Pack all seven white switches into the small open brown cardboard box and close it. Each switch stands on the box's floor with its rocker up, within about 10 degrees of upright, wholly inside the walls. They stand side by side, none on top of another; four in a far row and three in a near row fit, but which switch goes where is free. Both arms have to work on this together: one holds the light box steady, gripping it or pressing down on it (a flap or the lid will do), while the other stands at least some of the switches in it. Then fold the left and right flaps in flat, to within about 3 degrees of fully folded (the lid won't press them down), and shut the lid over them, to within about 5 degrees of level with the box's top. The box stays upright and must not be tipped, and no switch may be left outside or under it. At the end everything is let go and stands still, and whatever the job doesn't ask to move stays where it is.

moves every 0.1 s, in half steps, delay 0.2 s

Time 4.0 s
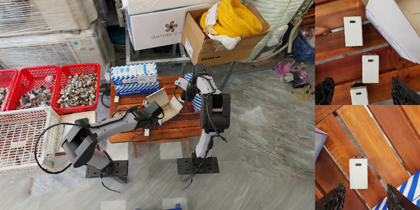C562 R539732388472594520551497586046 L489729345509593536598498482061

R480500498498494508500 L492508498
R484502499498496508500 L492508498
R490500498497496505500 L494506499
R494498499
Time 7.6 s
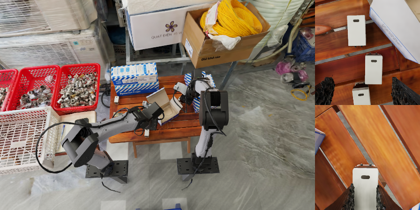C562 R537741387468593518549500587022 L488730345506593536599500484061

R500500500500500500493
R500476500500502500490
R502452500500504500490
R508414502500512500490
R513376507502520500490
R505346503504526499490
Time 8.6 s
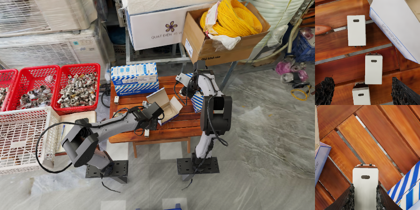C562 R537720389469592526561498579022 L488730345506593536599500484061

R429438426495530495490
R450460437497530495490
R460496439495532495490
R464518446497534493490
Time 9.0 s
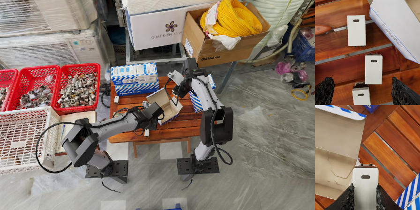C562 R523710379471592527568501573022 L488730345506593536599500484061

R466524454499530494490
R475520483509528496490
R486512507517526497490
R495510515519522498490
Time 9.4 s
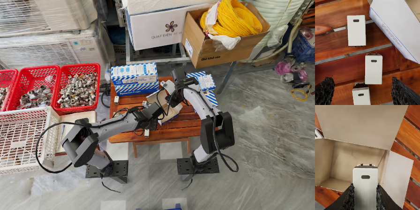C562 R516718368475595520576506565022 L488730345506593536599500484061

R494504519519518498490
R494496521521514498490
R496488522520510500490
R496488520518508500490
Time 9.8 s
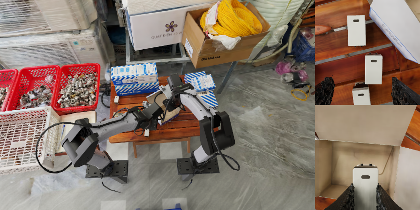C562 R515724367478595522581505558022 L488730345506593536599500484061

R498486520517508497490
R496488518517506497490
R497492516517506497490
R499492514515506497490
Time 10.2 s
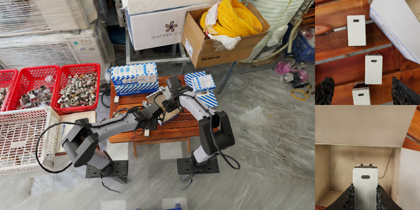C562 R514726367479595524583505555022 L488730345506593536599500484061

R501486516515504497490
R500480518515502497490
R501478516515502497490
R501480515513502497490
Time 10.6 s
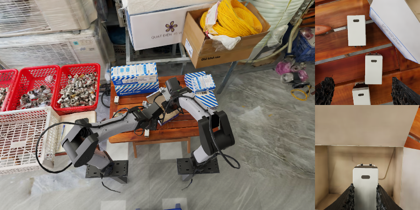C562 R514728367479594525584504554022 L488730345506593536599500484061

R501480515513502497490
R501480515513500497490
R500480512513500498490
R500482510511500498490
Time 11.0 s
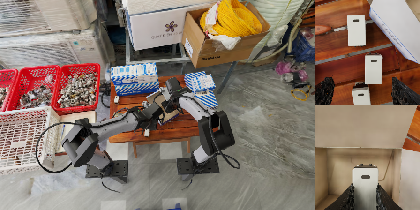C562 R514727368480594527585502553022 L488730345506593536599500484061

R499486506506500499490
R500496502
hold
hold
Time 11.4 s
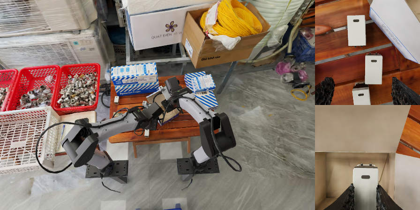C562 R514725369481593531585500553022 L488730345506593536599500484061

R504520503
R507540507
R505556507
R503566507
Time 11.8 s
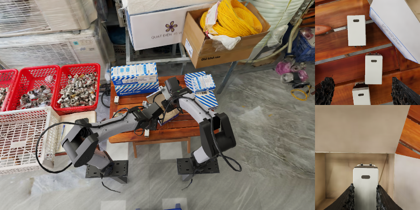C562 R514727369481593532585500553022 L488730345506593536599500484061

R496562518
R493552525
R500542531
R512536529
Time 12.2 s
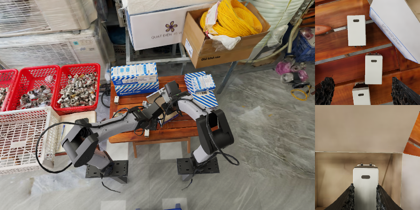C562 R514735370481593531585500553022 L488730345506593536599500484061

R514526521
R510522510
R504518503
R502518498
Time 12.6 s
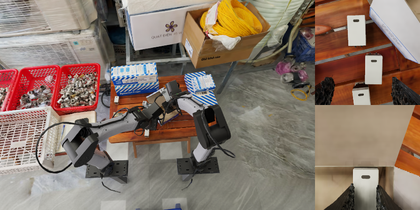C562 R516737374482593533585499552022 L488730345506593536599500484061

R503520496494496499490
R503520496494498501490
R503520496
R501514496
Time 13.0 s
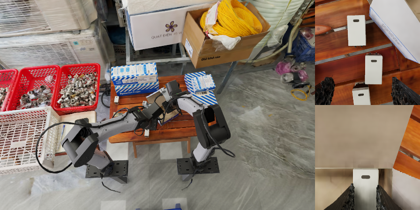C562 R516738374482593532585498553022 L488730345506593536599500484061

R497508495498498502514
R495506497498498502510
R495504497498498502507
R495504495
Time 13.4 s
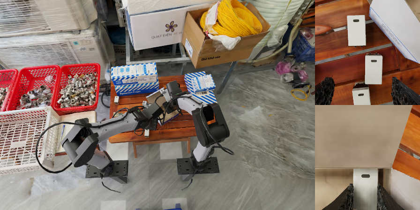C562 R517739374482593532585498552033 L488730345506593536599500484061

R495504495
R495504495
R491498492498498502504
R489492492
R491484492
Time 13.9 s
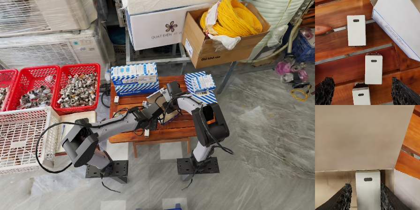C562 R516740374482593531585499553033 L488730345506593536599500484061

R493476493
R497452493
R501430496
R502408498497502516500
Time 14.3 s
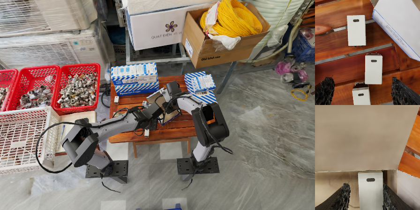C562 R516739373482594530585499553036 L488730345506593536599500484061

R507398497496506530500
R515402489490506541500
R520408480486506546500
R519414475486502550500
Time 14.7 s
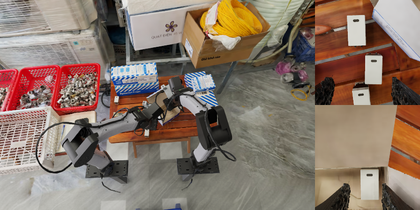C562 R518729375473591531586508550036 L488730345506593536599500484061

R520414471485500552500
R529422469487498552506
R534430466487498552506
R538444463489498555508
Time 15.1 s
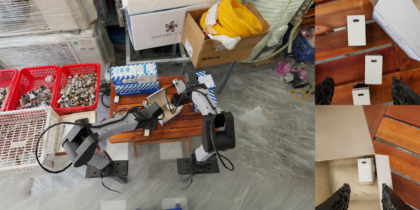C562 R526721374452584527584534543040 L488730345506593536599500484061

R537454461489496555505
R534470464491496555507
R525484466489494553500
R512486472491494545500
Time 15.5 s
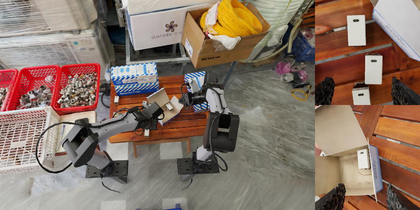C562 R536718372437574526577552538047 L488730345506593536599500484061

R503486476492494539500
R498484481495496536500
R499486484496498532500
R501486486494500529500
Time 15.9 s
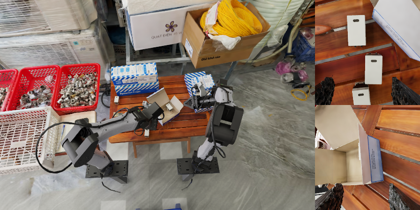C562 R540721369426563523566565536050 L488730345506593536599500484061

R498484487494500527500
R494480489494500521500
R492480490494500521500
R489482492494500521500
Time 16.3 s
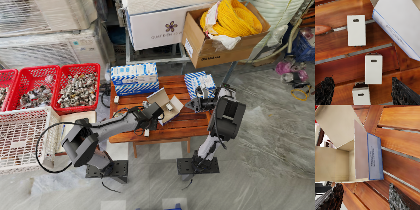C562 R541724368421557522561571536050 L488730345506593536599500484061

R491488492491502523500
R491486492490502520500
R491480492492502517500
R489476492493502515500
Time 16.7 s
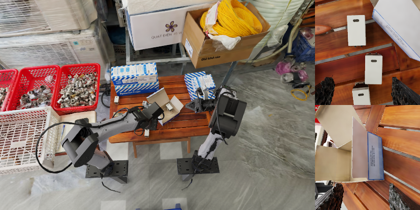C562 R541725368418553522557574536050 L488730345506593536599500484061

R491474492491502513500
R492476490491502513500
R492476490491502513500
R491478492492502511500
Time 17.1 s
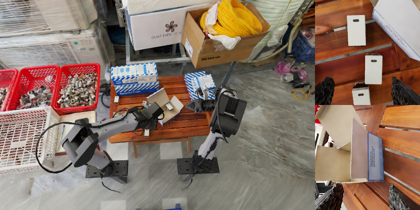C562 R541725368417552522556574536050 L488730345506593536599500484061

R493482493492502509500
R495488493493502507500
R497494493493500503500
R499498496
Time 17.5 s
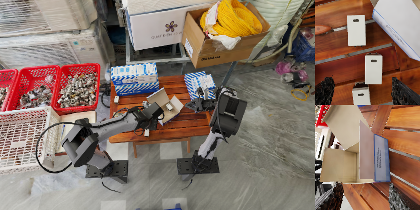C562 R540723367415548522553578534050 L488730345506593536599500484061

hold
hold
hold
hold
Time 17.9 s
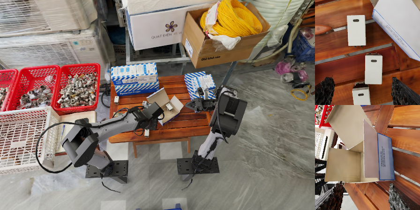C562 R540722367415548521552579533050 L488730345506593536599500484061

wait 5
R482516507500496498500 L507522504
R465528511500490500500 L513544505
R450538516502492498500 L513542505
R441542519 L511526504
R465540519504502499495 L514502511505498495500
R495534524504506501495 L512496511506498493500
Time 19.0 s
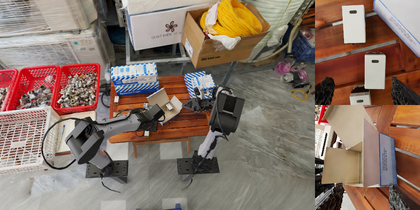C562 R534726368414549515551579534050 L488736344504594534599502483061

R513524525508508502476 L511498508503498495500
R516522520505506503479 L509498508
R511512517506504501488 L507512506
R505504513508502502500 L503524505
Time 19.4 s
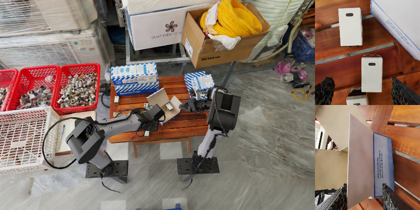C562 R533731369415549516552579533025 L489736345506593535599500483061

R503500513510502502500 L500532502
R503498515510502502500 L498532500
R503498515510500502500 L502520502
R503498513510500502500 L503510505
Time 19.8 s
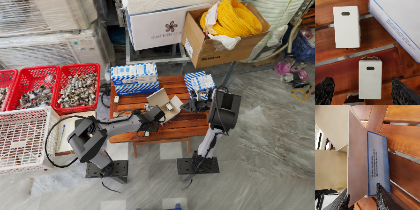C562 R533731369414549516552580531025 L489739345506593535599500483061

R502498513508500502475 L502504502
R502496511508502500475 L500504502
R501496506506500499491 L498504500
R502498502 L498504500
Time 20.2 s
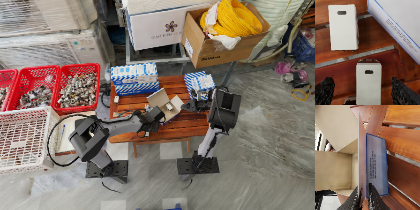C562 R534731370414548517551579534002 L490740346507593536599499483061

L496504499500500502460
L496504499500500502460
R501500496 L496502499500500502474
R504504493 L498502500500500500493
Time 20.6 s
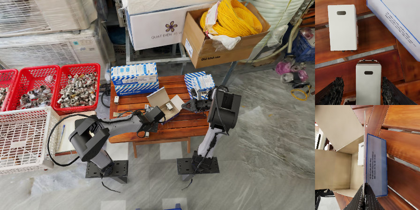C562 R534732371414548518552578535002 L490740345507593536599499483022

R504502493 L498502500500500500494
R502502492 L498500500500500502494
R498502491 L498498500500500500504
R496502491 L498496500
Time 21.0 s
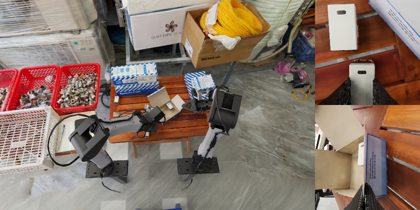C562 R535732371415548519552578535002 L490741345507593536599499483022

R496504491 L498472500
R498502491 L498448498
R498502491 L500418502500494500500
R498504491 L503390507502486498500
R498504491 L502400509503486496500
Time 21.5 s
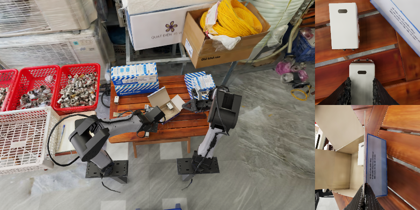C562 R535732371415548519552578536001 L489739345505594535599501484022

R498504491 L495400505502480498500
R497502493 L484402501499474504500
R499502496 L485392505501468504500
R501502496 L499390516504464503500
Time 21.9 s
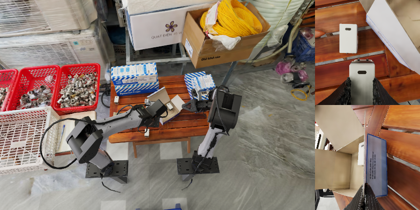C562 R534732370414547519551578536001 L491726347504594535600498492022

L506402522501460506500
L506420522498462510500
L517448528498460512500
L524464533498460512500
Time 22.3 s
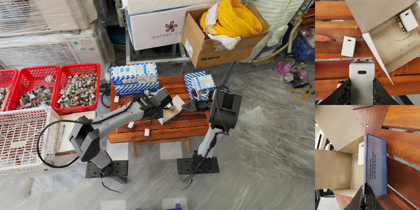C562 R534732370414547519551578536001 L497710353502593538599494509022

L531474539498462510500
L531498539500462510500
L525516536500460510500
L522528531500462510500
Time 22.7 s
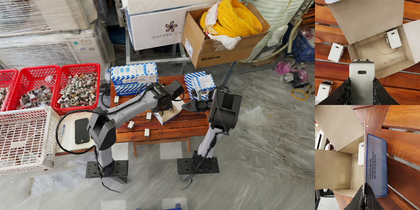C562 R534732370414547519551578536001 L506709360495593535596495527022

L514536523500464508500
L503532515503468507500
L494526507503474507500
L496518507505478505500
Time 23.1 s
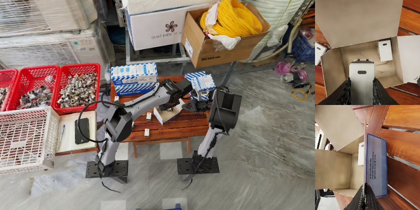C562 R534732370414548518551578535001 L511718365487594531590498543022

L498512510505482505500
L500506510507486504500
L502502511507490504500
L502500511507490504500
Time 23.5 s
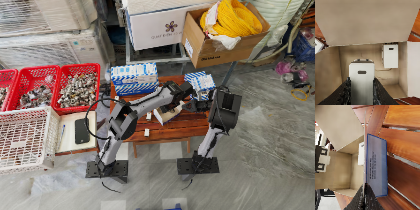C562 R534732370414548518551579535001 L510723365483594529586500552022

L502502511507492504500
L502504511507492504500
L502502511507492504500
L500500508507494504500
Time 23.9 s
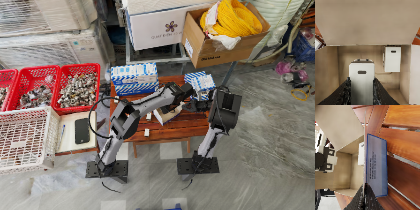C562 R534732370414548518551579535001 L511725365482594528583500555022

L498496508505496503500
L498492508505498503500
L497492505505498505500
L495492505505498505500
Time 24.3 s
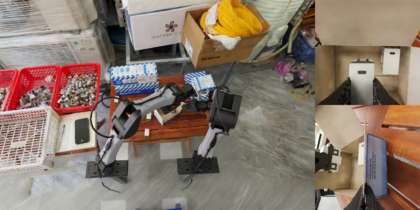C562 R534732370414548518551579535001 L511726366482594529582499557022

L495492505505500505500
L497490505503500505500
L497492504
L498494502
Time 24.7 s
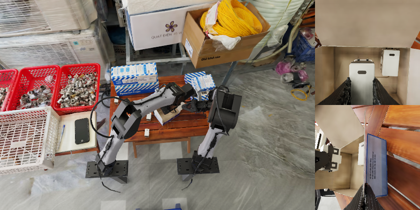C562 R534732370414548518551578535001 L511726366481593530582498558022

L493496496
L493498494
L495500495
L496500497
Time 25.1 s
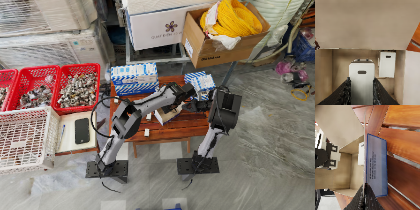C562 R534732370414548518551578535001 L511725367480593531582498558022

hold
hold
hold
hold
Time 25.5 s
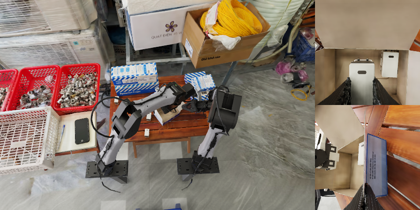C562 R534732370414548518551578535001 L511725367479593530582499558022

L502524500
L504548499500502500500
L499566506
L496578511
L501568525
L508556532505502495500
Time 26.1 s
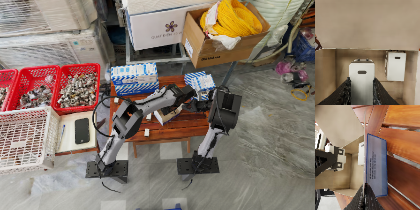C562 R534732370414548518551578535001 L510732366477593529582502558022

L508536532506502493500
L503522525503502495500
L499514516
L498512512
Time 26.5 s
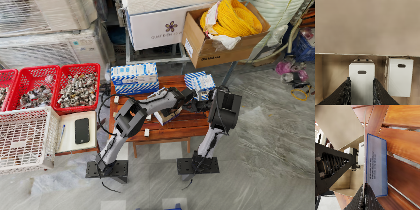C562 R534732370414548518551578535001 L511738368479593530581500558022

L498512510
L498512510
L496512507
L497512504
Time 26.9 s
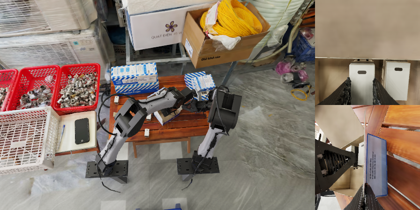C562 R534732370414548518551578535001 L511738369479593530582499558022

L500508502500502500514
L502504500500500500511
L502500500500500500507
hold
